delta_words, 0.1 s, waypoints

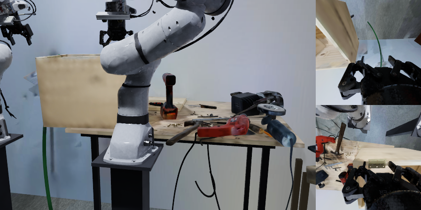R -175 56 1312, 0 100 4, -100 -1 7, 85. L -678 15 1524, 9 89 44, -98 0 20, 88. Camera 389, 0 21 98, 100 0 0

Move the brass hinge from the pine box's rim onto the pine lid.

R up 1 away 1 tipaway 0 close 51
